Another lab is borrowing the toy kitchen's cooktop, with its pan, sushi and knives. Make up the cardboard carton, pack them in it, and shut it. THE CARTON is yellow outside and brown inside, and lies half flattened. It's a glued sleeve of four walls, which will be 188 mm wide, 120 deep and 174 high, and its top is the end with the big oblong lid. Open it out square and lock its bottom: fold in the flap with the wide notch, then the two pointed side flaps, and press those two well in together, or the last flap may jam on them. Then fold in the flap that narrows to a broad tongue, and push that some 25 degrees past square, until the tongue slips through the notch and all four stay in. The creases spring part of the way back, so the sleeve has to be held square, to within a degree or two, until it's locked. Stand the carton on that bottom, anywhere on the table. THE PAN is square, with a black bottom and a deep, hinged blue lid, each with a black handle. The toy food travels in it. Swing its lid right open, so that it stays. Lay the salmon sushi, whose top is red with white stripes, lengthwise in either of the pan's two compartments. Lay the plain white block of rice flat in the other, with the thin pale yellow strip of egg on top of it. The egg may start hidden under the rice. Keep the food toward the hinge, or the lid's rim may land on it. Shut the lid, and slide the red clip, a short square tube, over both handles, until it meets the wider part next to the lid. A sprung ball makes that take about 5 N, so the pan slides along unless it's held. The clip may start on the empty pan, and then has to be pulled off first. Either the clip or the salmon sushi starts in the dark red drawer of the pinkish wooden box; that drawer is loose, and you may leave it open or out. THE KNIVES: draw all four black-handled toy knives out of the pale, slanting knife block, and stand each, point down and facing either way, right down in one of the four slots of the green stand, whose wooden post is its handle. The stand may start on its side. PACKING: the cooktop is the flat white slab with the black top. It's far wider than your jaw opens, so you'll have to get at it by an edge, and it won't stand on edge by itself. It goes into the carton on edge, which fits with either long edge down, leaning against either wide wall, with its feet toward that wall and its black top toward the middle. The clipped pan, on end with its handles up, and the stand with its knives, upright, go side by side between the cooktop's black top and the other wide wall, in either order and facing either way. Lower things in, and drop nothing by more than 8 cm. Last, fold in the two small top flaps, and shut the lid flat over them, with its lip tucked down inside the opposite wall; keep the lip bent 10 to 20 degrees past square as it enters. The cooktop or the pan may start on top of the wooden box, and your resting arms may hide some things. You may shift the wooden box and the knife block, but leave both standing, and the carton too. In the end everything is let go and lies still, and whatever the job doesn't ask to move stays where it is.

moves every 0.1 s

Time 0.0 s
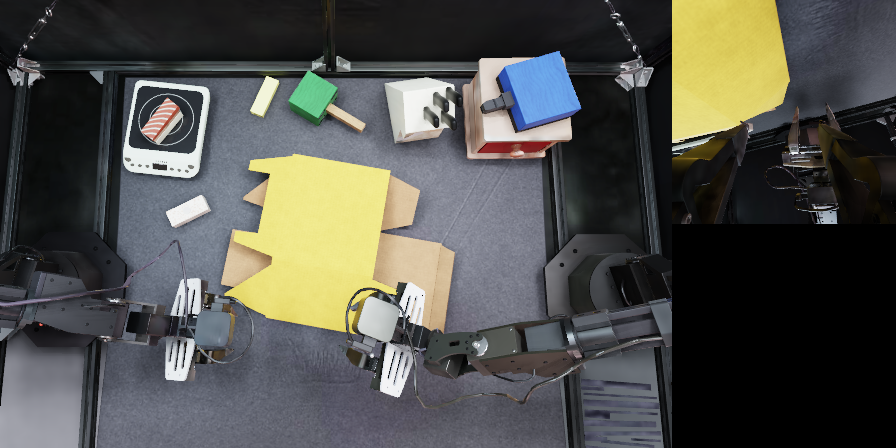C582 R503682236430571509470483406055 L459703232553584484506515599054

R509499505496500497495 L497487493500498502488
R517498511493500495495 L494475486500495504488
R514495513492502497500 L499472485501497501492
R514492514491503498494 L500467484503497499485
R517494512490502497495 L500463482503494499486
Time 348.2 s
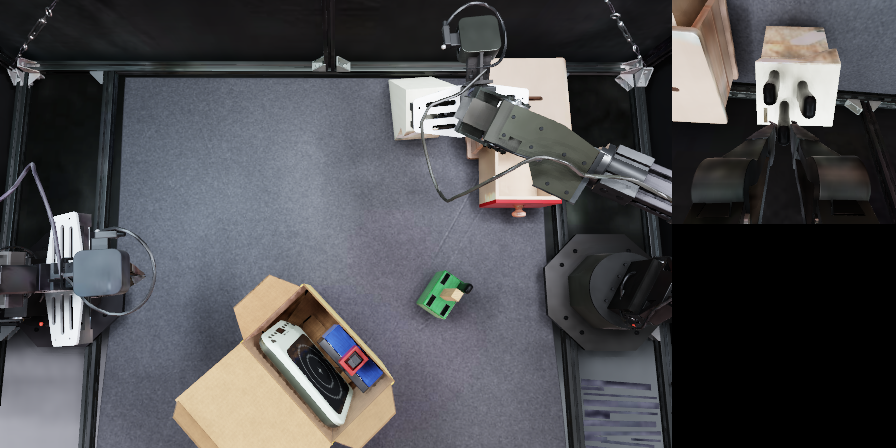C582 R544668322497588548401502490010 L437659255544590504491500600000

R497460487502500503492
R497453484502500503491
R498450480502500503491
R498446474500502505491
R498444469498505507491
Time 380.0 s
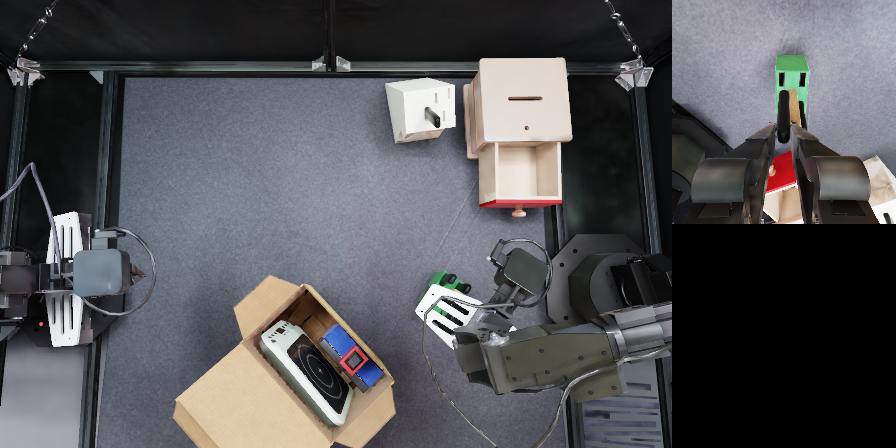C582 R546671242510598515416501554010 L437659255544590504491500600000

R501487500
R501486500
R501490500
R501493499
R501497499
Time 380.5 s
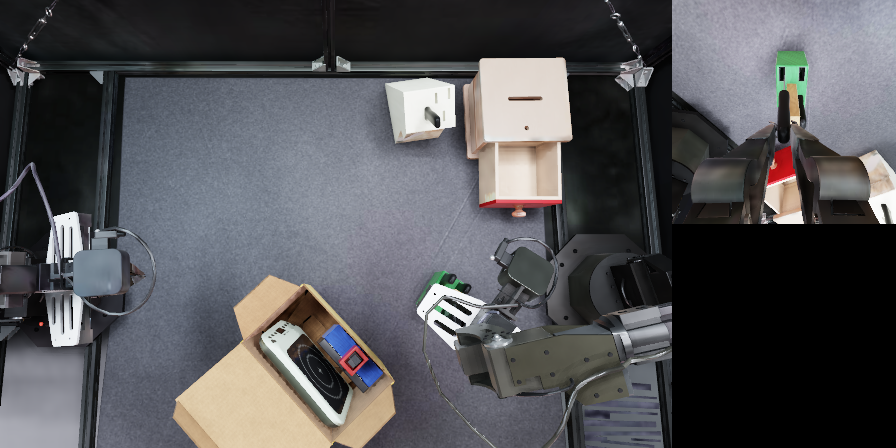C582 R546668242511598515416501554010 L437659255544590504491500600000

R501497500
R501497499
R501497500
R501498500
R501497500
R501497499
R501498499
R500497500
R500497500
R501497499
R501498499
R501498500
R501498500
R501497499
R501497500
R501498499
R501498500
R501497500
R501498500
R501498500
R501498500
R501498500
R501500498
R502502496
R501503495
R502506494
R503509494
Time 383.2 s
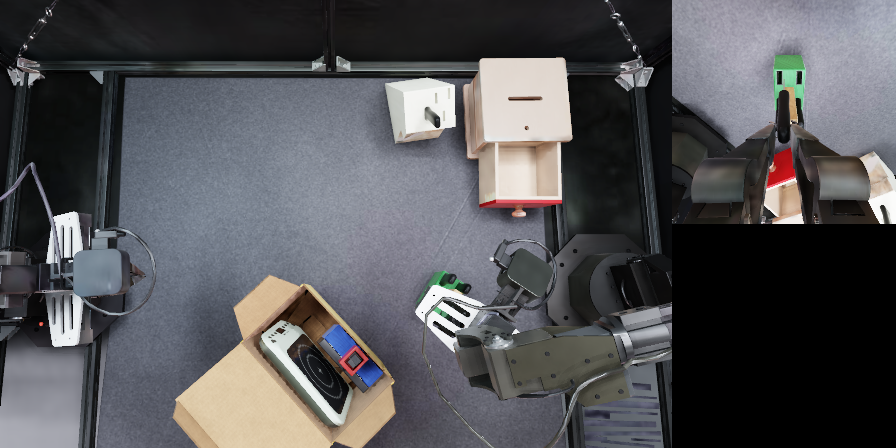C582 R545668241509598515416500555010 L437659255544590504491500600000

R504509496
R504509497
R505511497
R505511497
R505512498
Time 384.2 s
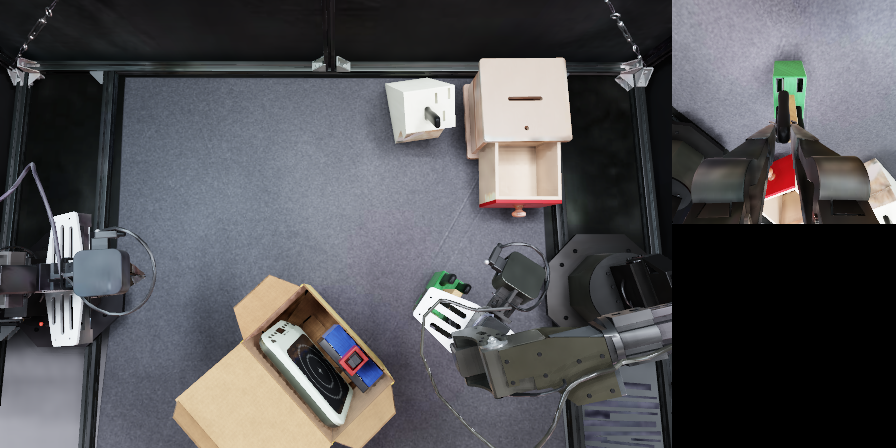C582 R545672241509599514416499554010 L437659255544590504491500600000

R501501500
hold
R502495499
R501491500
R501487499
R501486500
R501489500
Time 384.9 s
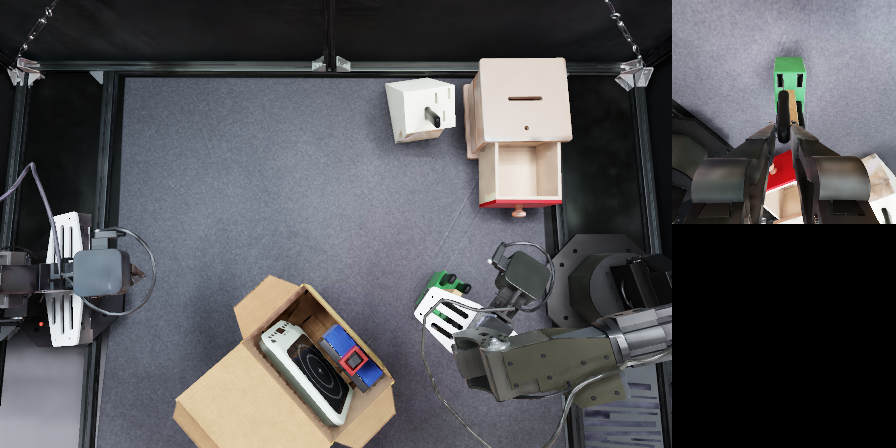C582 R545669241510598515416500555010 L437659255544590504491500600000

R501493499
R501496499
R501497499
R501496500
R501497499
R500497499
R500497499
R501497499
R501496499
R501497499
R500498500
hold
R501498499
hold
R501499499
hold
hold
R501498499
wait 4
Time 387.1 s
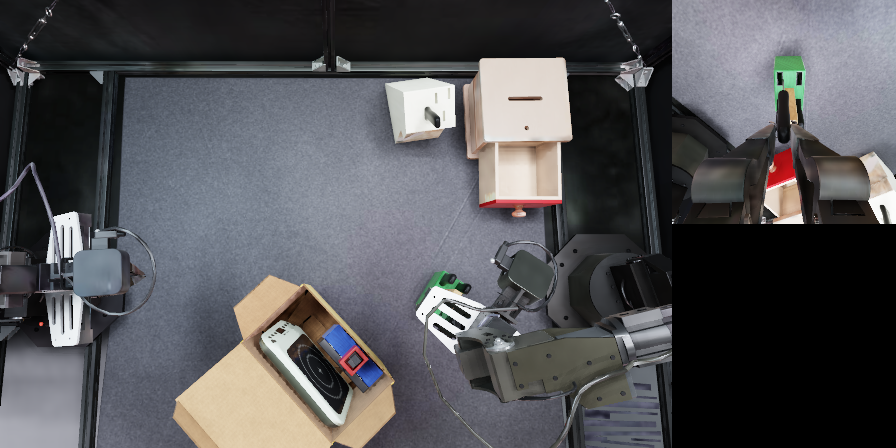C582 R545667241509599515416500555010 L437659255544590504491500600000

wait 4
R503501501
R504503503
R506505504
R507506505
R507507506
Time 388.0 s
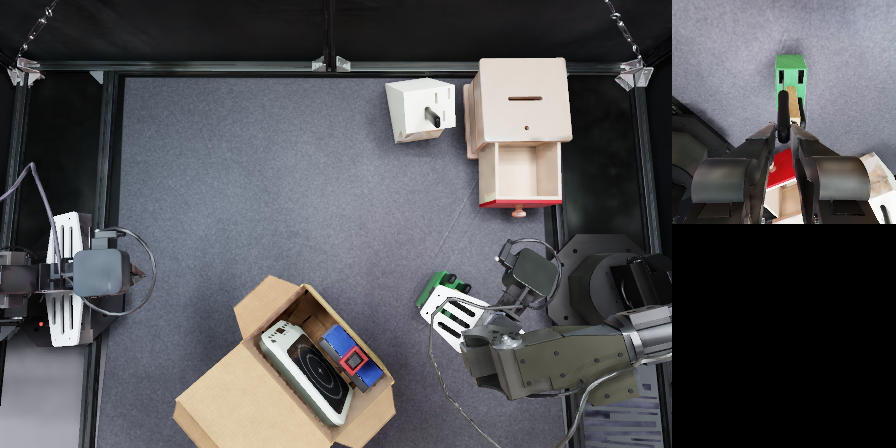C582 R546668242508599514416499554010 L437659255544590504491500600000

R507506507
R506507505
R505510504
R503508503
R503510503
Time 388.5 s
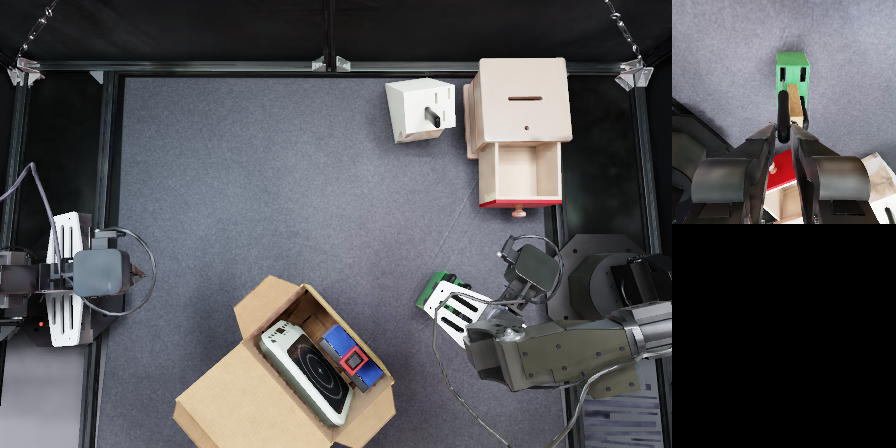C582 R548670243508599514416499554010 L437659255544590504491500600000

R503510503
R502510503
R502510502
R503513503
R502512503
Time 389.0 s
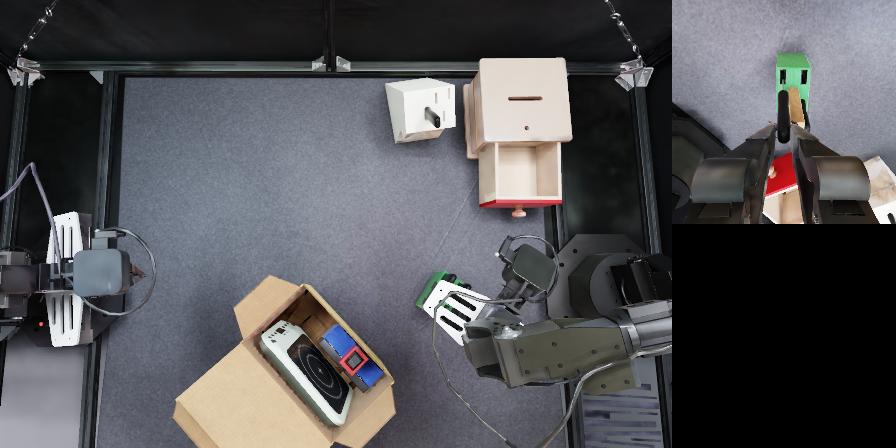C582 R548673243507599514416499554010 L437659255544590504491500600000

R503512503
R503513505
R503513505
R503510503
R503507503
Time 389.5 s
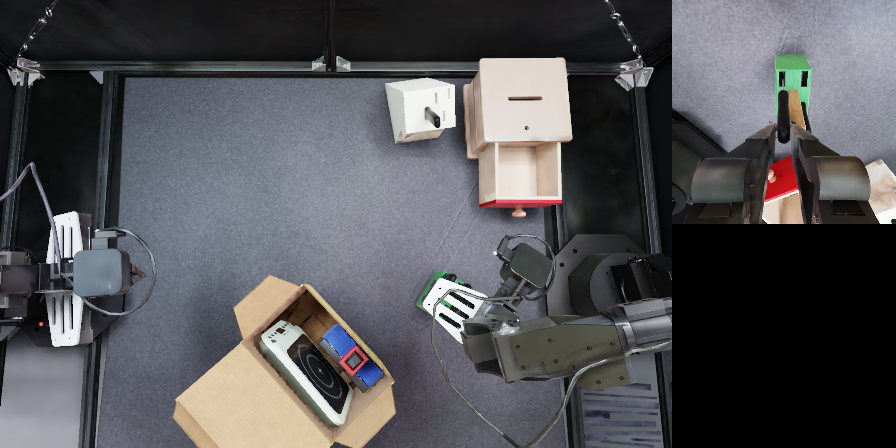C582 R548675244507599514416498554010 L437659256544590504491500600000

R503506503
R502506503
R503506502
R502506502
R502506502
R502506503
R502506503
R502506502
R502505503
R502506502
R502506502
R502505502
R502505503
R502505502
R503506502
R502505502
R503506503
R502505502
R502506502
R502505502
R502505502
R502505502
R502505502
R503513502502500497492
R502518501502500496492
R502523500503500496492
R501524499502500496492
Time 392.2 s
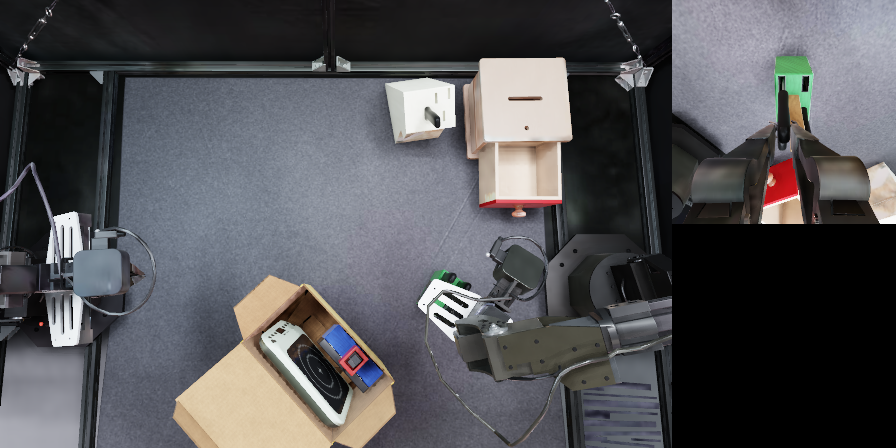C582 R547679244509598515416499554010 L437659255544590504491500600000

R501523498502499497492
R502523498502499497492
R502516498502500498514
R503510499501500498509
R503506500501500498507
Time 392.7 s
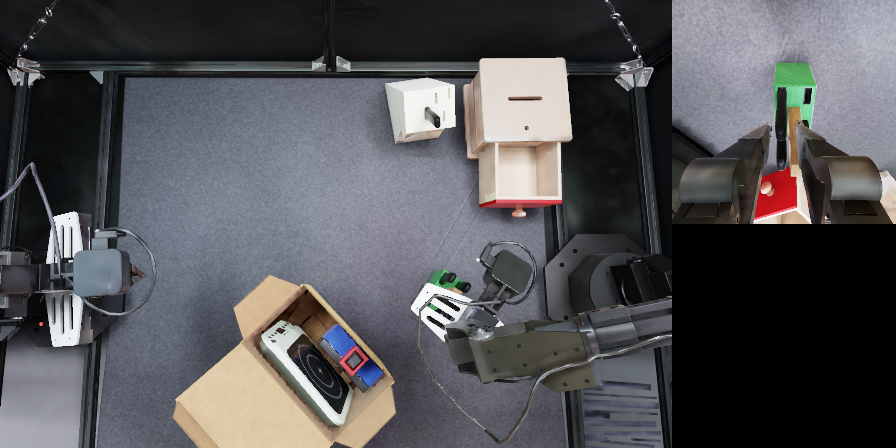C582 R547684243510598516415500553018 L437659255544590504491500600000

R504506500
R504506500
R504506500
R502491498
R500476496
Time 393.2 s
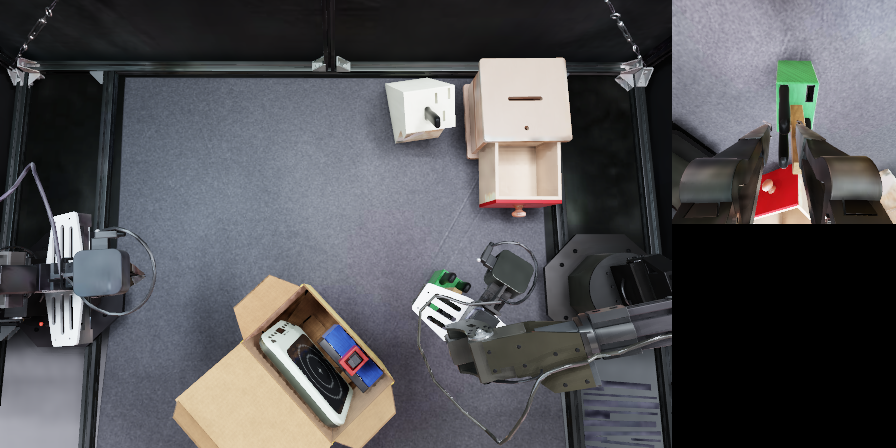C582 R548683243512598517415501553018 L437659255544590504491500600000

R497461499503496499500
R495455506505493500500
R496467520507489500500
R495478533509487500500
R496487534509488501500
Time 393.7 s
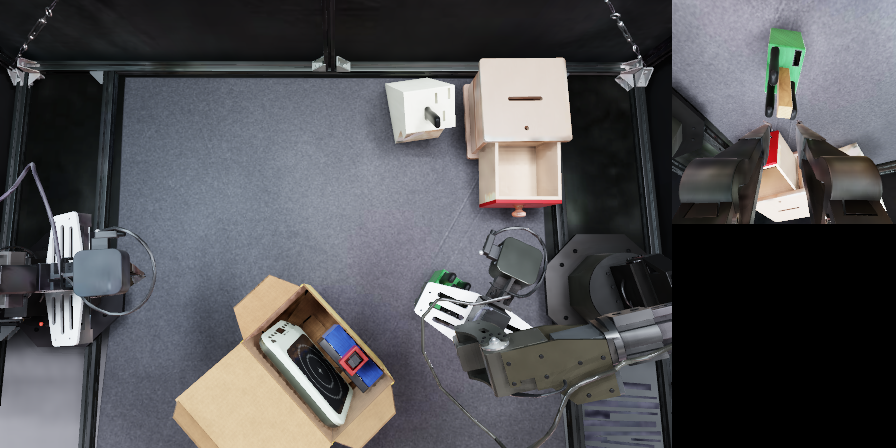C582 R546671250511595528408498540018 L437659256544590504491500600000

R495489539509491501500
R497491541509491500500
R499493546510492499500
R500495534507494499500
R500495533507494499500
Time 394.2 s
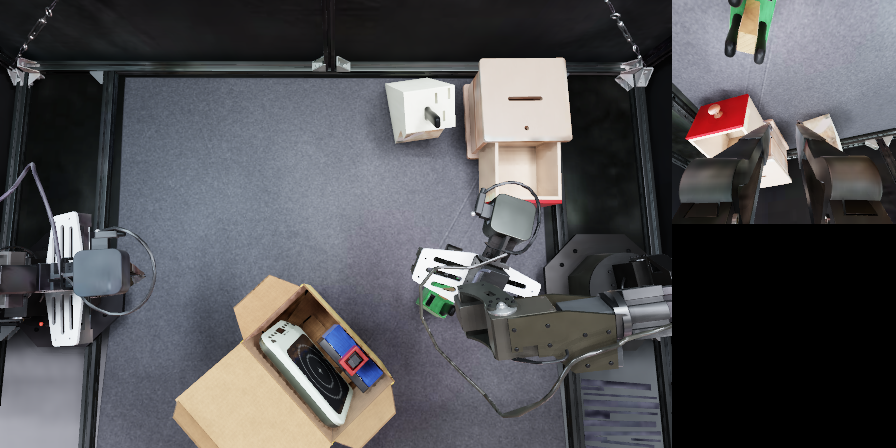C582 R545667265506591540404495527018 L437659256544590504491500600000

R499494537508492499500
R499493544509492499500
R500495534507495499500
R500493534507494499500
R500493538508492498500
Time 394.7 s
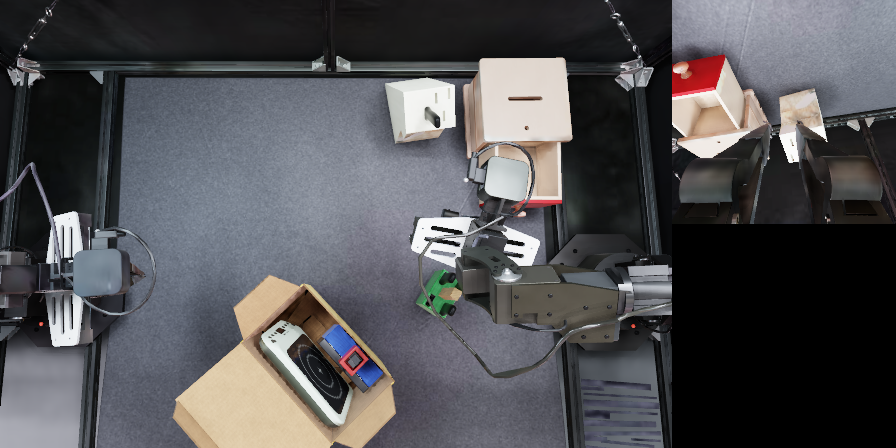C582 R544664280503587550401494515018 L437659256544590504491500600000

R500492545510492498500
R500494534508495499500
R500494534508494499500
R499493537509491498500
R499491545511490498500
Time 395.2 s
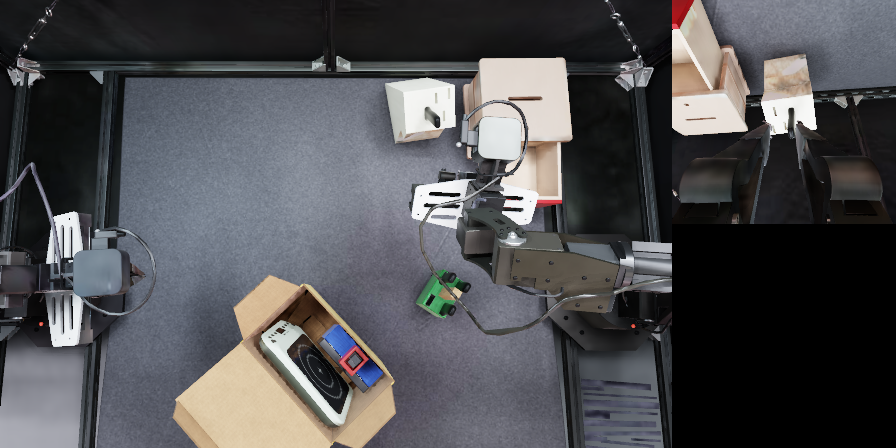C582 R542661295498580560400496502018 L437659255544590504491500600000

R501494533508494498500
R500497530508493498500
R499501530509490497500
R499502532509490497500
R501501523506493498500
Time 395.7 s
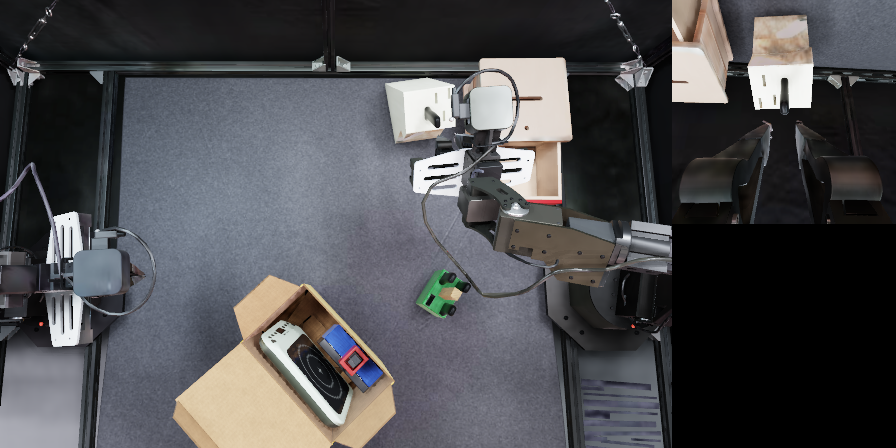C582 R541661308492572569401500489018 L437659255544590504491500600000

R501505516503497499500
R501509512
R501510512502499499500
R500511510
R500510509
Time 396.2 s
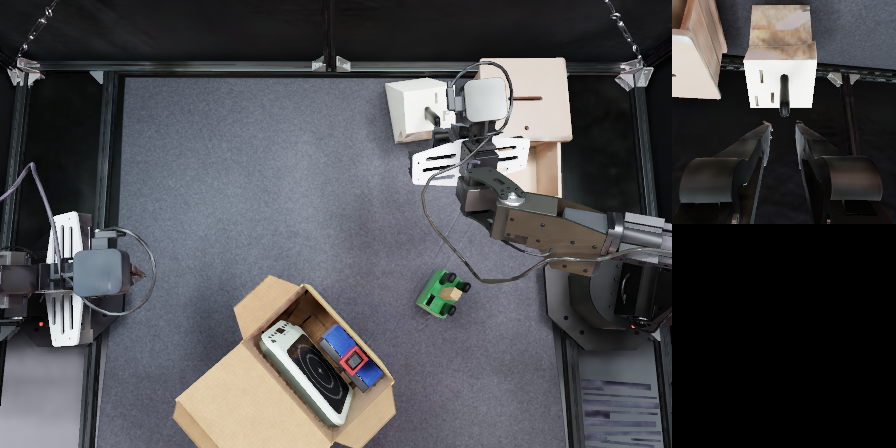C582 R541664312490571570401501485018 L437659256544590504491500600000

R501510508
R502509509
R500509508
R501507507
R502506505
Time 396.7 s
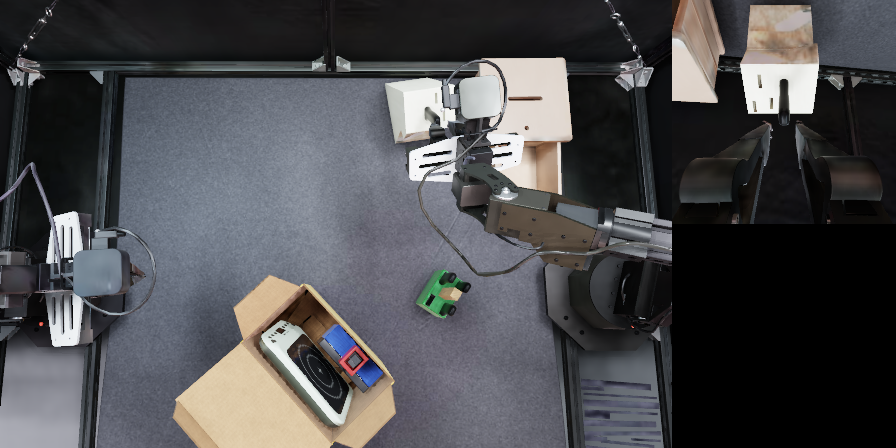C582 R541666314490570570401501485018 L437659256544590504491500600000

R502504504
R502502503
R502503502
R502503503
R502503503
R502502503
R501502502
R502502503
R502502503
R502502503
R501501502
R502502503
R501502502
R501501502
R501501502
R501500502
R501502501
R501501502
R501502501
R502501502
R502501502
R501501502
R501501502
R501501502
R502501501
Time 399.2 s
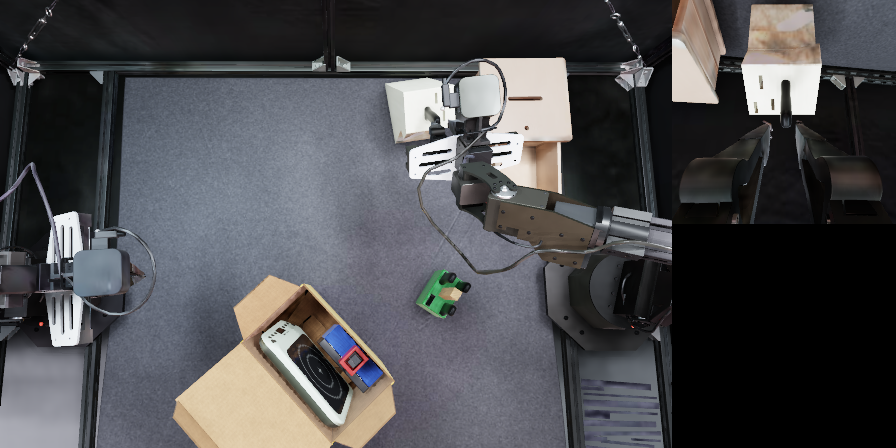C582 R541667315491570571401502486018 L437659256544590504491500600000

hold
R502501501
R499504503500500500507
R498507506500499500507
R498509507499499501505
R499509507
R500510507
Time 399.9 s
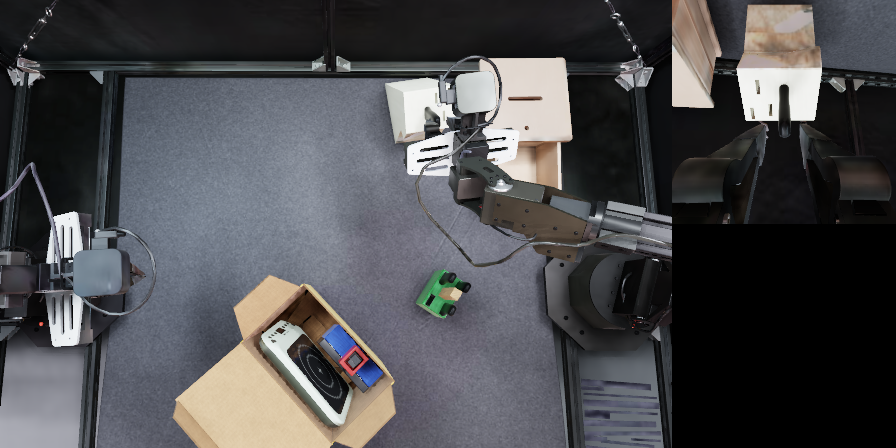C582 R540670317490571570401501485025 L437659255544590504491500600000

R500511506
R500508504
R500504502
R500501500500500500475
R500502500500501500475
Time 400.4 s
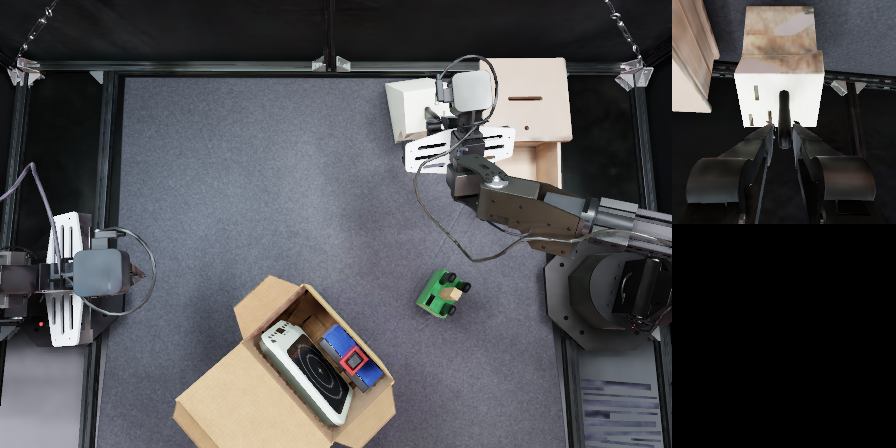C582 R540672318490571570401501485011 L437659255544590504491500600000

R500500500500500500488
R501500501500500500492
R500501500500500500492
R500501500500500500492
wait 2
R501490495
R501480489
R501472484
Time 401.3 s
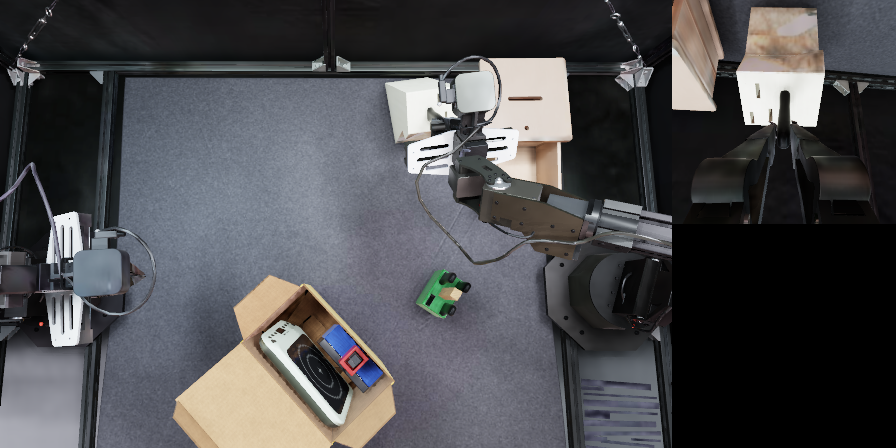C582 R541670317491571570401502486010 L437659255544590504491500600000

R500466482
R500460480
R500455478
R498458472497503503491
R498462469495507504491
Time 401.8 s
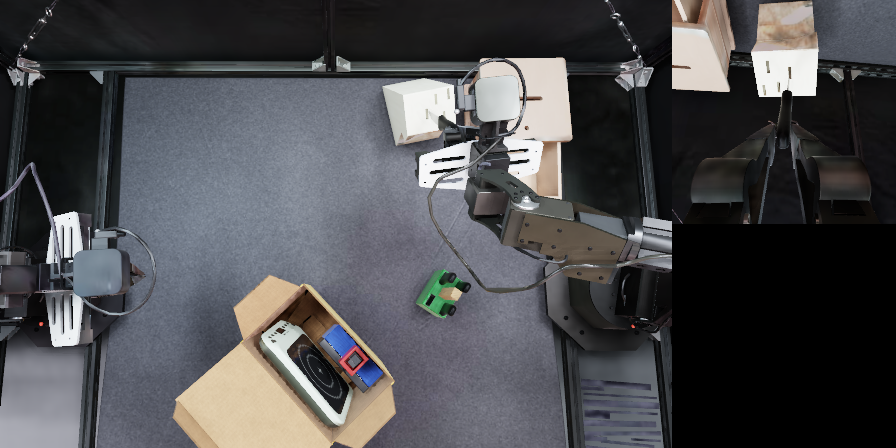C582 R543656307493572569401502489010 L437659255544590504491500600000

R496476462491510505491
R495487457489512507491
R494492467491509506491
R494498466491508504491
R494500463490509504491
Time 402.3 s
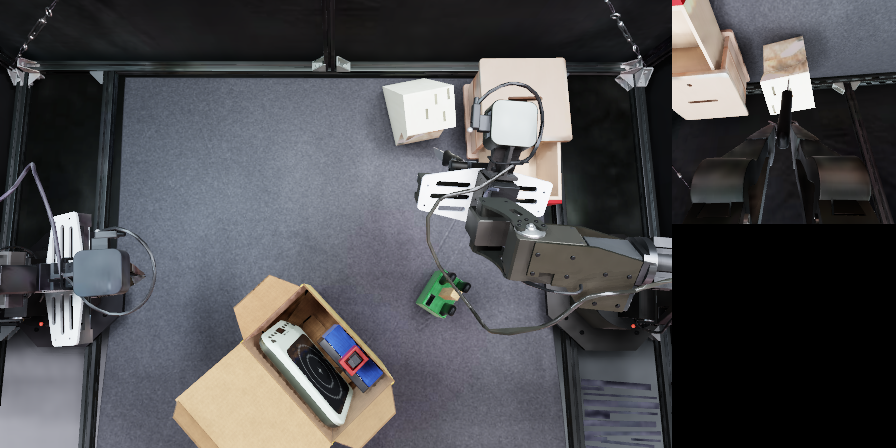C582 R543653293499581559400495506010 L437659255544590504491500600000

R494501459490508504491
R493501457490508504491
R492503455489508504491
R493503454489509503491
R493503453489509503491
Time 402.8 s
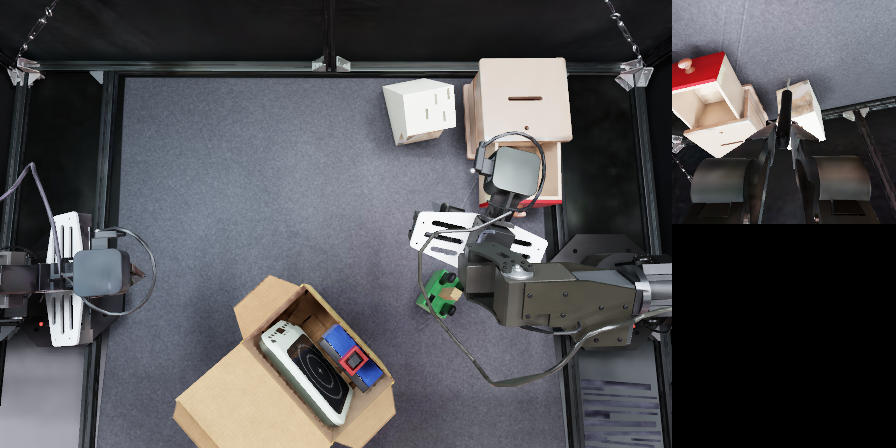C582 R541655275503589545403492522010 L437659256544590504491500600000

R494503453489509502491
R494502454489509503491
R495502454489509503491
R495502454489510503491
R496501459489509502491
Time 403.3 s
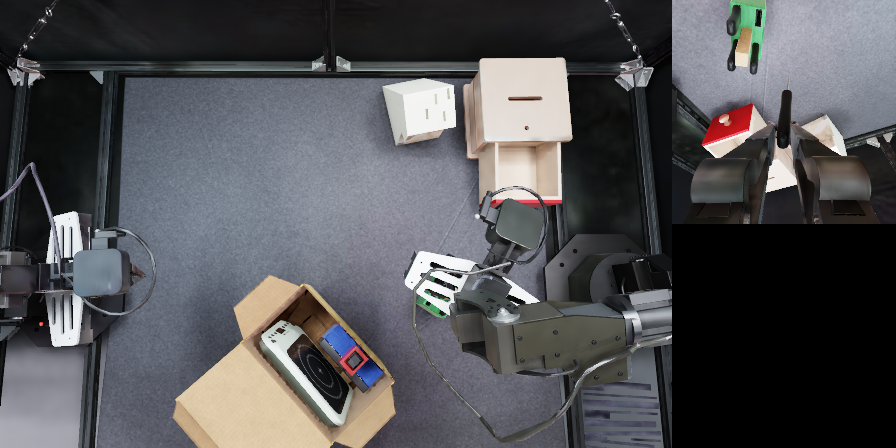C582 R540658257506595530408493539010 L437659256544590504491500600000

R499503464489510500491
R501503470490511499491
R501502475492509499491
R500505483494505500491
R499507489497502500491
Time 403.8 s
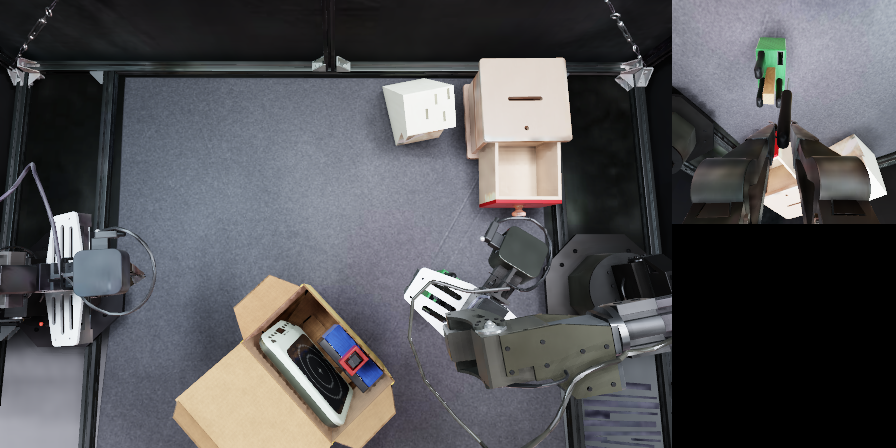C582 R541660248510598519415499552010 L437659255544590504491500600000

R499509493
R500510494
R501509495
R502510495
R502509494
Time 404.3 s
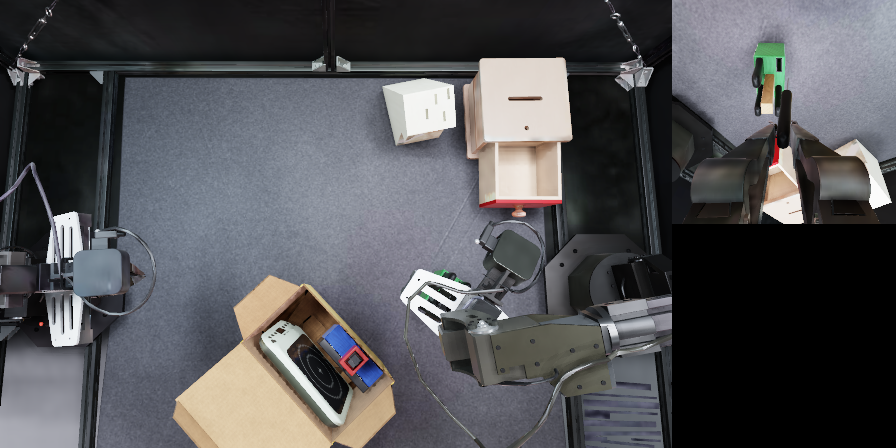C582 R540664248510598518415499553010 L437659255544590504491500600000

R501508494498499499491
R502505494
R502504495
R501502496
R502501496
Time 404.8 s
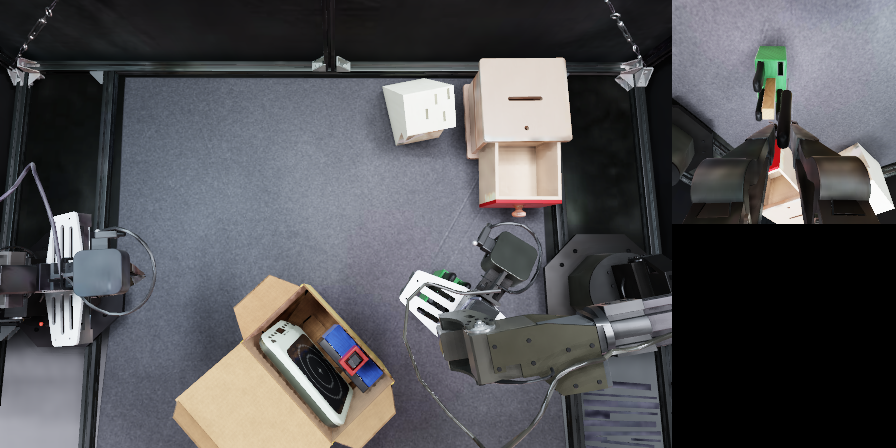C582 R540665247510598518415499553010 L437659255544590504491500600000

R501500496
R501502497
R502501496
R502500497
R501501496
R502501497
R501501496
R502501497
R501501497
R502501497
R502501496
R502500497
R501501497
R501500497
R501501497
R502501496
R502500496
R502501497
R502501497
R501501496
R501501496
R503502495
R505505494
R504504494
R505505494
R505504494
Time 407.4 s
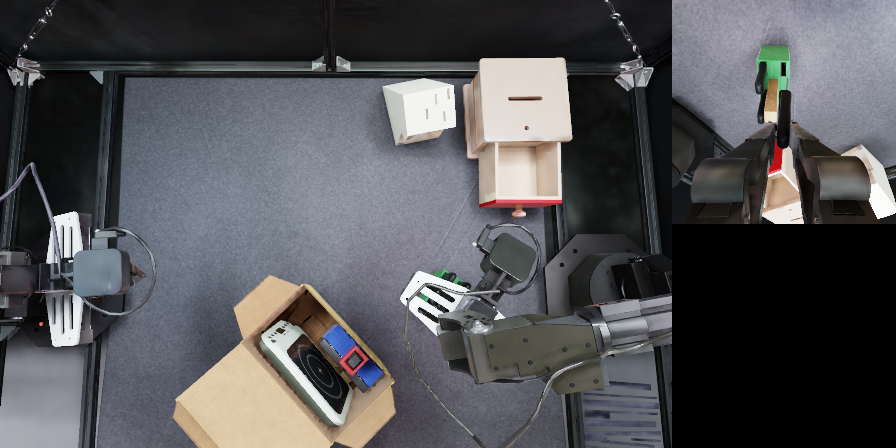C582 R541668247511598518415500553010 L437659256544590504491500600000

R505502494
R504500494
R503498495
R501498496
R502498495
R501498496
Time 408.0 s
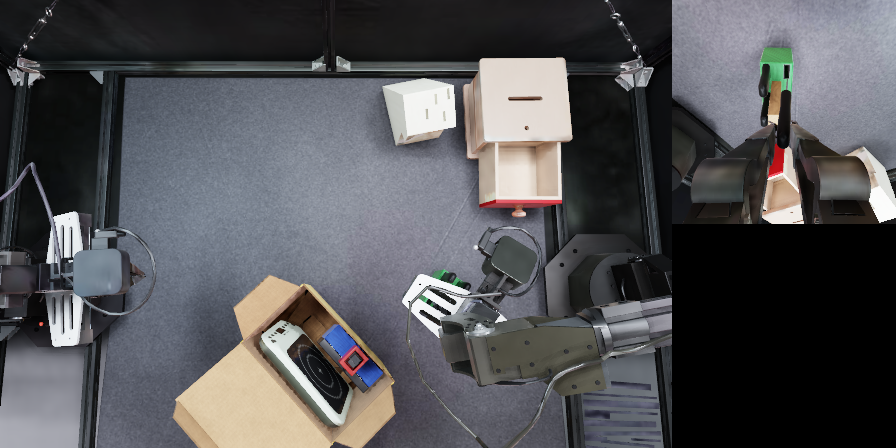C582 R542669246511598517415500553010 L437659256544590504491500600000

R501499497
R502499497
R502499497
R501498497
R501500498
R501499497
R502499497
R501499497
R501499497
R501499498
R502499498
R502499498
R501499497
R500499497
R501499498
R500499498
R500499498
R500498498
R500498498
R500499498
R500501499
R500505499
R500505499
R501506499
R501508500
R501508500
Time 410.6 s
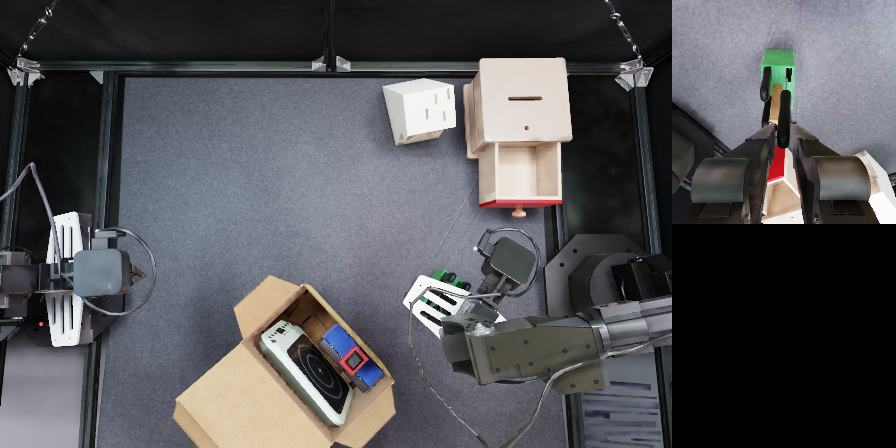C582 R542671246511598517415500552010 L437659255544590504491500600000

R500507500
R501508501
R500508501
R500508501
R501510501
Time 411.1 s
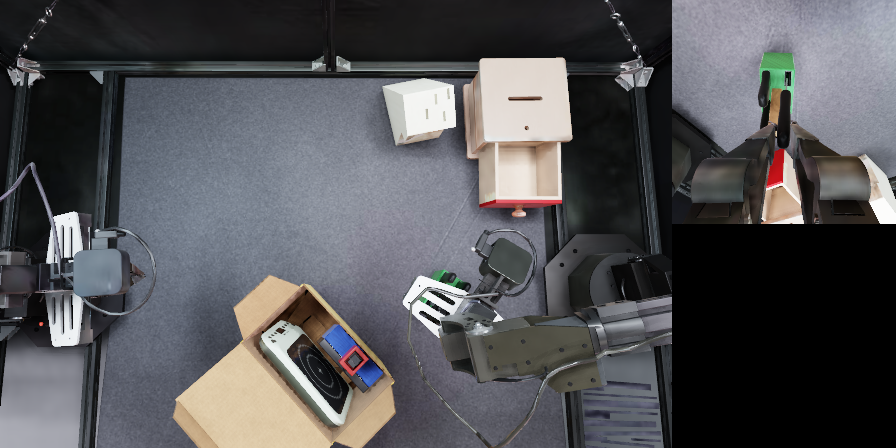C582 R542673246510598517414500552010 L437659255544590504491500600000

R501510501
R501507501
R501505501
R501503502
R500503501
R501503501
R501502501
R501502501
R501502501
R501503501
R501502501
R500502500
R500502501
hold
R501502500
hold
hold
R501502501
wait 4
R501508501
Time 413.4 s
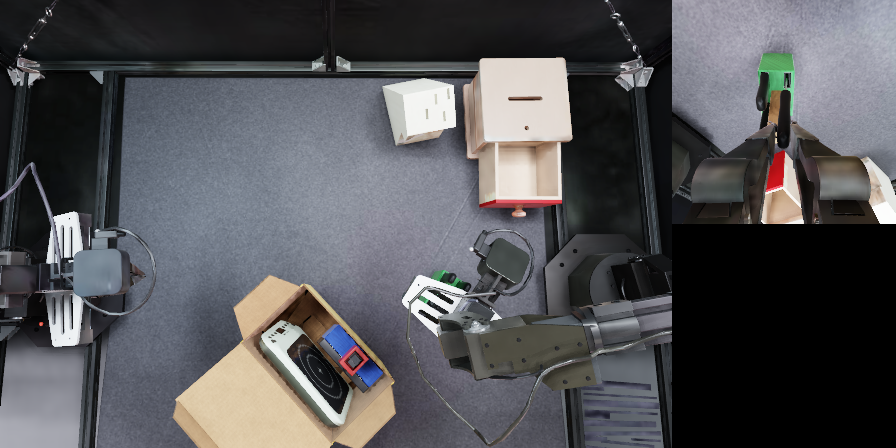C582 R543676246510598517414500552010 L437659255544590504491500600000

R500514502499501498491
R499518503
R499518502499501498491
R499518501
R498517501499500499491
